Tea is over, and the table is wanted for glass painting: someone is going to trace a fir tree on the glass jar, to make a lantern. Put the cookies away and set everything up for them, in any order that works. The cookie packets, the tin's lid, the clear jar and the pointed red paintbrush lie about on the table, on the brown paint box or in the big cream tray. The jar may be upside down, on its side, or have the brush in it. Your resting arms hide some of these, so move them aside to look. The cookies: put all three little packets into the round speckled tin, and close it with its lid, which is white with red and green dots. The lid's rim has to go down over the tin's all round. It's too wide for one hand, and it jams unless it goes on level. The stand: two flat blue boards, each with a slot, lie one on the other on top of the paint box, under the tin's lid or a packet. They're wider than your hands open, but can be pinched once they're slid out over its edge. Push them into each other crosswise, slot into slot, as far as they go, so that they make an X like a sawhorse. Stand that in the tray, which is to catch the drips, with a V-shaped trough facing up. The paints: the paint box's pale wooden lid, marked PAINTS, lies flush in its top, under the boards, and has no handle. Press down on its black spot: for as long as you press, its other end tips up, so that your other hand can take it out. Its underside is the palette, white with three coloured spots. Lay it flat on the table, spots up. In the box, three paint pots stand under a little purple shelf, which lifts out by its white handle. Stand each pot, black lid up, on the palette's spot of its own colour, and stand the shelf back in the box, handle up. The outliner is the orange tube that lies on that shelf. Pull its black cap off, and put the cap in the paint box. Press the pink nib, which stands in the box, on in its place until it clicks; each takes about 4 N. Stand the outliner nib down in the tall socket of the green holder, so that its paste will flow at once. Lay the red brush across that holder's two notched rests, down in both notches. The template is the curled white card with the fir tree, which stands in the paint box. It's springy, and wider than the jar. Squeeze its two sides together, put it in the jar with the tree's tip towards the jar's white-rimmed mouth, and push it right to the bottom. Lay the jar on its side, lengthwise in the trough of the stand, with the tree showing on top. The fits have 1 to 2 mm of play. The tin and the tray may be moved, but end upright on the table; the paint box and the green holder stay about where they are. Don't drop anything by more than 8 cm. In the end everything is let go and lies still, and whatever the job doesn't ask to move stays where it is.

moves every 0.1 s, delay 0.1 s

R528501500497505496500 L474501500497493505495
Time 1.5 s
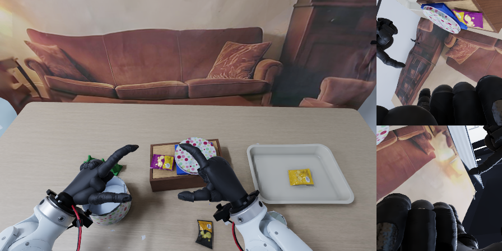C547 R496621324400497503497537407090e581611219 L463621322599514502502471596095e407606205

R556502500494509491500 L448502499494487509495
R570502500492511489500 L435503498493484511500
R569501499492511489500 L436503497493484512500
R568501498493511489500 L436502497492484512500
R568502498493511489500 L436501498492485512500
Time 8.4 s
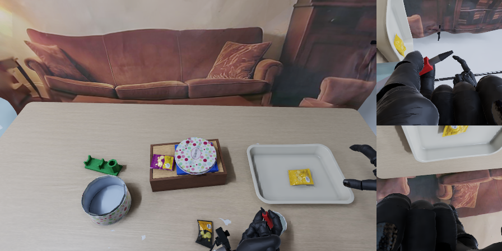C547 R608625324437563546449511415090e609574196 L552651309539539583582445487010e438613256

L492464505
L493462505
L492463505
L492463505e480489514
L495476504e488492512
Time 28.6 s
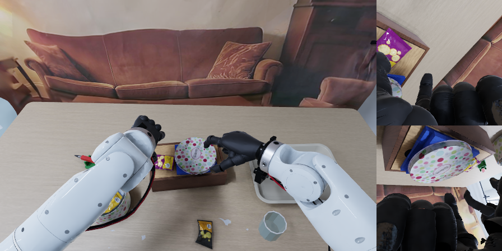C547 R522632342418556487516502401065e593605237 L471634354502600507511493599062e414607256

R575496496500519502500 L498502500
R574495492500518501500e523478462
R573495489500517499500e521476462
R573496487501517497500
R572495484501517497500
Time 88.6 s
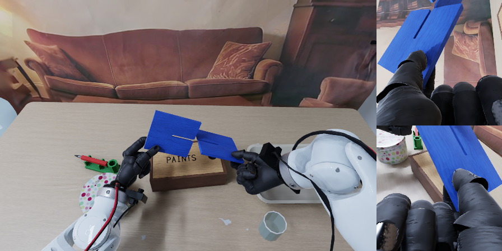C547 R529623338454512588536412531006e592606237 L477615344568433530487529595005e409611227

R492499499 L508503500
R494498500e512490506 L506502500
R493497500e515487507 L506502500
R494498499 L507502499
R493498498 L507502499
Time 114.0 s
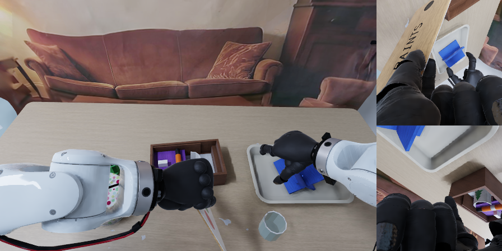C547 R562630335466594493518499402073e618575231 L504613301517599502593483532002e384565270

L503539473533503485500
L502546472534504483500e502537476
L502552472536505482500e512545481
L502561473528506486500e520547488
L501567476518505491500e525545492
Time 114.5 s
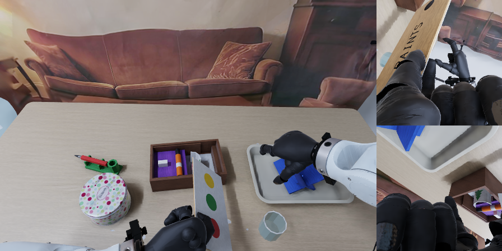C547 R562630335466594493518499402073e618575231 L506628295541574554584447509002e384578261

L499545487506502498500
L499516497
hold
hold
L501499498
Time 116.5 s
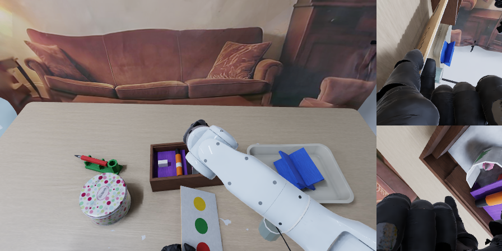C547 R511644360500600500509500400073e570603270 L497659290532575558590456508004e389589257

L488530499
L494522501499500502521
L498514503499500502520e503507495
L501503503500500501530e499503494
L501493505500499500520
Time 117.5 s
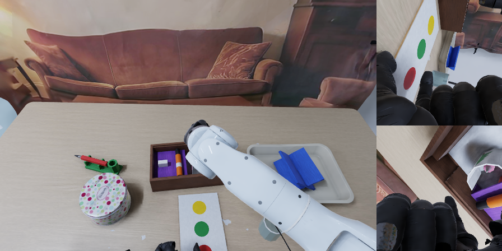C547 R511644360500600500509500400073e570603270 L494664293531576557590458508056e389589256

L489500502
L492501501
L496501500e497500494
Le498501495
hold
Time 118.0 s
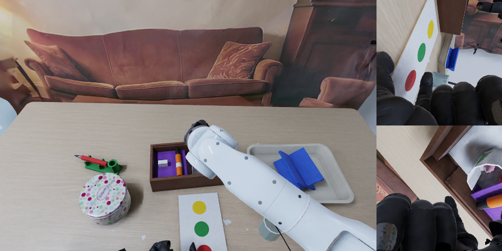C547 R511644360500600500509500400073e570603270 L491664293530576557590458508058e387588254

hold
hold
R500510500
R500519500
R501526499
R501526499
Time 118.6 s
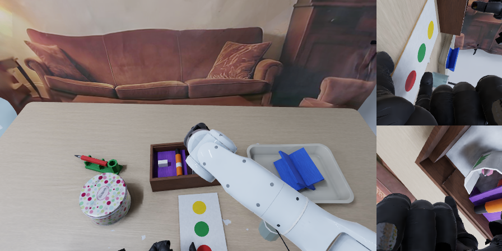C547 R511650360500600500509500400073e569604269 L491664293530576557590458508058e387588254

R501519499
R501513499
R494506500501500500483
R489504499501500500483
R485505498500500501475
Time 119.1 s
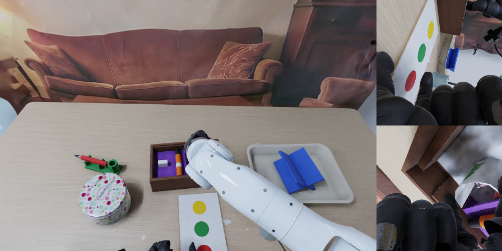C547 R510656360500600500509500400061e568605268 L491664293530576557590458508058e387588254

R486506498500500500484
R492504499500500500460
R497501500500500500463
R501500501500500500467
R501500501500500500467
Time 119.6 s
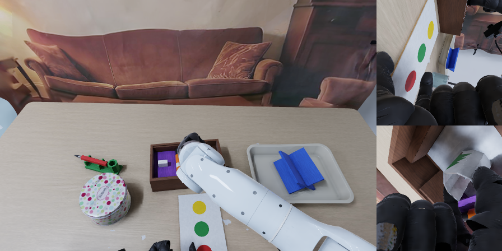C547 R505657359500600500509500400037e565606268 L491664293530576557590458508058e387588254

R501500501500500500467
R501486501
R501472501
R499461503
R499460503
R500461503
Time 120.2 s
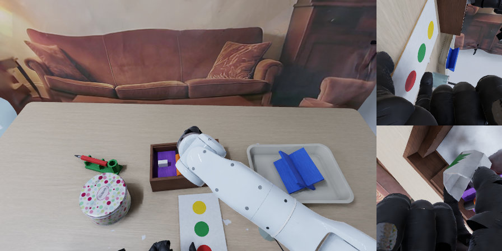C547 R505648358501600499509499400037e566605270 L491664293530576557590458508058e387588254

R500461503
R500475502
R499489502
hold
hold
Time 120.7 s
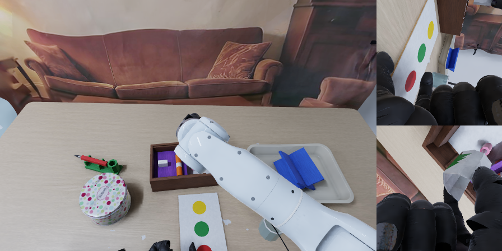C547 R505636359500600500509500400037e566603272 L491664293530576557590458508058e387588254

Re491508492
Re481515483
R500502499e475518478
R500502499
R500502499
hold
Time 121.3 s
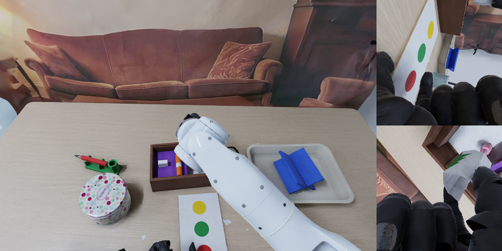C547 R505636359500600500509500400037e559608266 L491664293530576557590458508058e387588254

hold
hold
R500480500 L496483501
R500461500 L492466501
R502447503501500502490 L497453520496501502469
R507448504 L502452536492502505469
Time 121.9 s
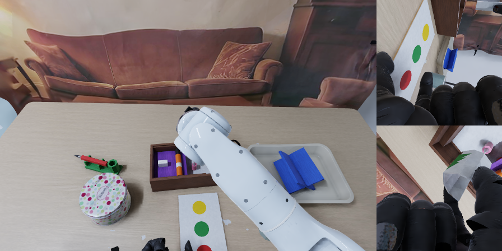C547 R506625358500600499509499400037e561607267 L487656294526581553592463510043e383582255

R535473505501499505490 L506460556491502508487
R558496506501498509490 L508476564489502511500
R577514494501498506490 L509484569489503512500
R572514483503496503490 L508487571488503513500
R564514468503492500490 L506490572488503513500
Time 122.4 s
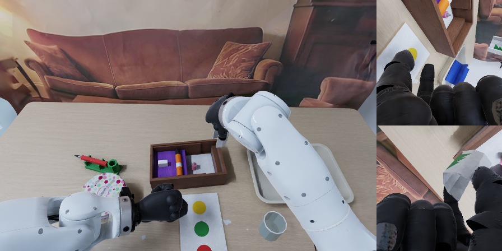C547 R528621358491600500514502401037e575606261 L488649320511594532598484513027e385572265

R559514458503489498490 L507489574489502513500
R549513447503485496490 L505492573489501512500
R542514439502482495490 L506492573490501510500
R531513433500479496490 L503494547496500506500
R526513430498478497490 L502494521
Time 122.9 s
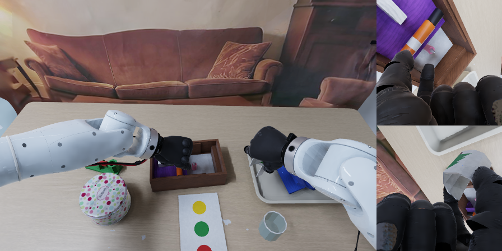C547 R553628335494600504539506408037e603596230 L490647351491599511599508510027e403569286

R518514429496476498490 L501498502
R514515428495476497490 L503498500
R509521455496486498490 L503499500
R504526483498496500490 L503498500
R501518497 L503498500
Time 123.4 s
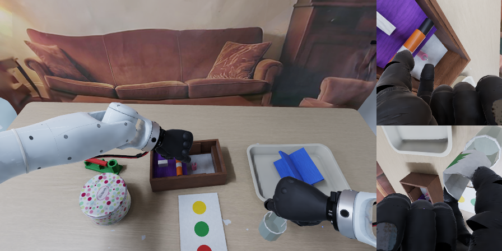C547 R559637307496600498568501427037e613577206 L490646354490599511599509511027e406568288

R500507498 L503498500
L503498500
L503498500
L503499500
L502499500
hold
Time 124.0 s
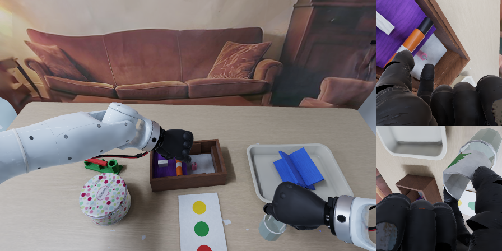C547 R559639306496600497568501427037e612578206 L490646354490599511599509511027e406568288

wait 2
R498505500
R497510500500501500490
R498512499
R500511499
R500516499
R500521499
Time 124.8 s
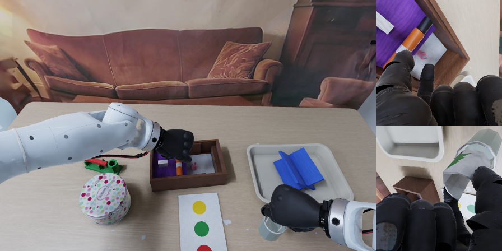C547 R559644306496600498568501427037e612579207 L490646354490599511599509511027e406568288

R499524499
R499524499
R502512502501497498525
R506500506503494496525
R505496506503496497521
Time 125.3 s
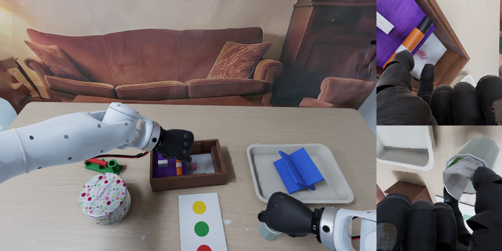C547 R559652307498600499570501428045e612580209 L491646354490599511599509511027e406568288

R503499502
R501494500
R502488501
R501484502
R502484502
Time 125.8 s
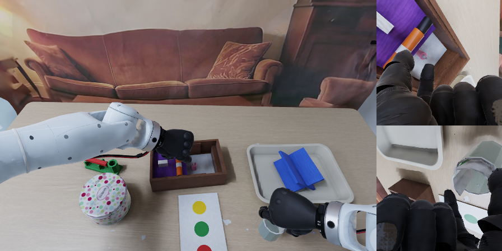C547 R561648308499600500571501430056e613578209 L491646354490599511599509511027e406568288

R498492498500500499473
R495500495500500499473
R493504492499500500487
R493505492
R495509495
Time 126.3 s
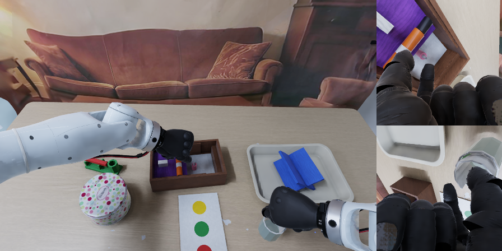C547 R560646307500600500571500430029e613578209 L491646354490599511599509511027e406568288

R497514497
R499515499
R500513499
R500511499
R500507499
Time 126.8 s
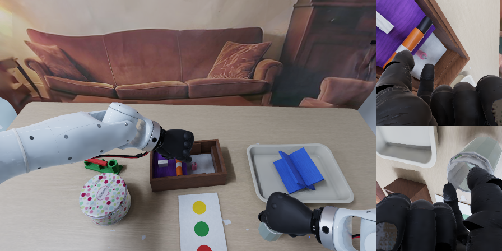C547 R559651306500600500571500430029e613579209 L491646354490599511599509511027e406568288

R500506499
R500507500
R500507499
R501508498
R501509498
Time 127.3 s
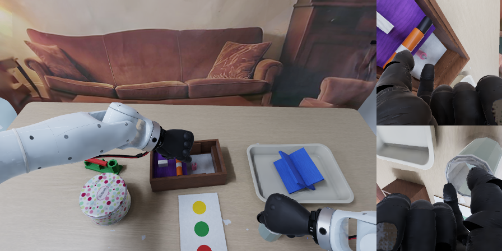C547 R558653307500600500571501430029e613580210 L491646354490599511599509511027e406568288

R501507498
R502505498
R502504498
R502504498
R502504498
R502504498
R502504498
R502504497
R502504497
R502504497
R502492497
R502480497
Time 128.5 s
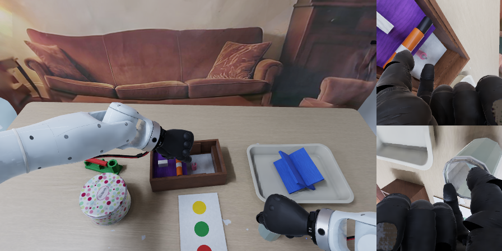C547 R559654307500600500571500430029e613580211 L491646354490599511599509511027e406568288

R508470510491497508540
R516468521482494517540
R528494534481495517531
R527525533482496516514e501509565
R517527517488498509506e497508541
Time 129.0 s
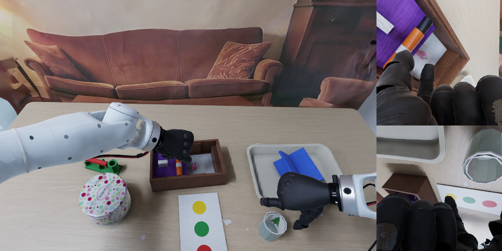C547 R564646313478594476577501436075e617578223 L491646354490599511599509511027e406568288

R508511508496500502500
hold
hold
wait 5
R498513498
R497525495
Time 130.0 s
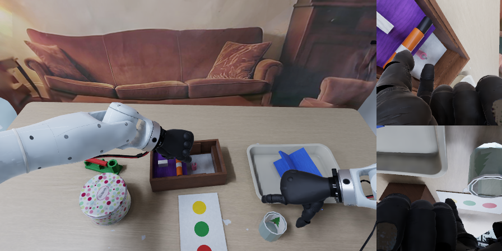C547 R567652316474592469577500437078e616580232 L491646354490599511599509511027e406568288

R497529493e498504506
R498526495e499501508
R498514494499500499491
R497504493499500499491
R496497493500499500486
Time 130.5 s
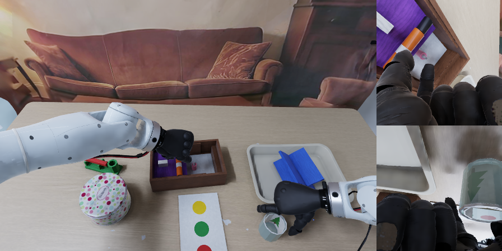C547 R564662313474591469577500436071e615581234 L491646354490599511599509511027e406568288

R497497493500499500491e506488500
R498498496500500500460e505490502
R500500497500500499460
R502502499500500499460
R502502499499500499460
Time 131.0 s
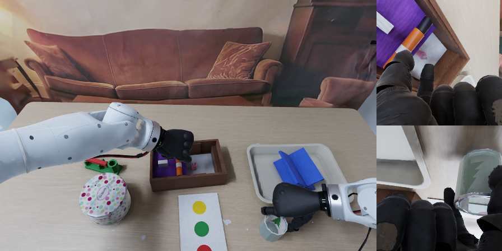C547 R563661312474591469577501436053e617578234 L491646354490599511599509511027e406568288

R502502499499500499460
R502489499
R502477499
R500468500
R500468500
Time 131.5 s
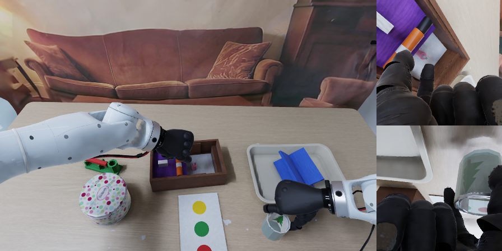C547 R564655312474591468577499436053e618575233 L491646354490599511599509511027e406568288

R500480499
R500493499e503489502
Re502495502
hold
R499498501
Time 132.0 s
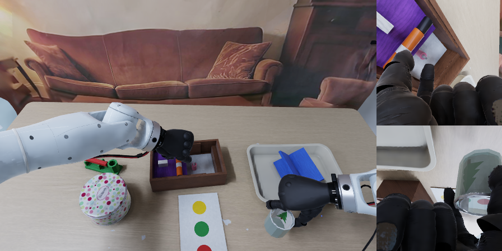C547 R564649311475591468577499436053e621568233 L491646354490599511599509511027e406568288

R499498501
hold
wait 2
Re496512493
Re491525486
Re488531483
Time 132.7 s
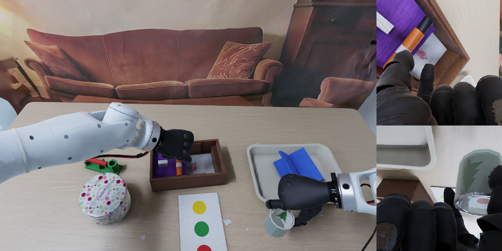C547 R564649311475591468578499437053e620571232 L491646354490599511599509511027e406568288

R501499501e487529485
R501499502
R501499502
hold
hold
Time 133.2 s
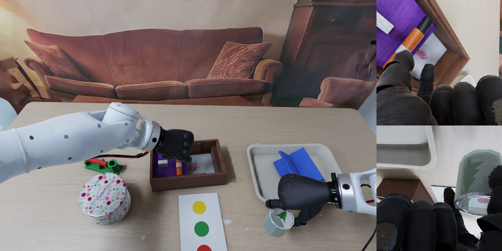C547 R563649312474591468577500436052e616579227 L491646354490599511599509511027e406568288

hold
R506474506506497498490
R510448511511495497490
R513439519520491495490e522441502
R515449520524489493490e515451498
R516470517526487490490
R515483519528487491490
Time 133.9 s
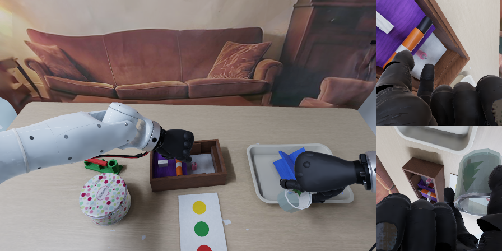C547 R570627320486599495586510449052e622563227 L491646354490599511599509511027e406568288

R515493519528487492490
R516497520528488492490
R517501519527488492490
R516502518527488492490
R517503519528488492490
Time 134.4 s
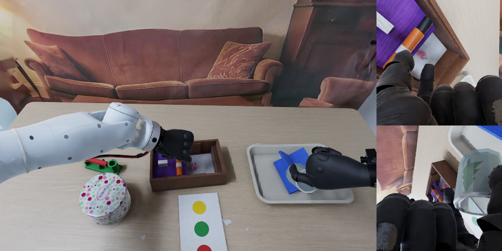C547 R577623330496590544596515478052e622564224 L491646354490599511599509511027e406568288

R517503520528488492490
R519505521527488491490
R519505522527488491490
R522513527527488492490
R524520532527489493490
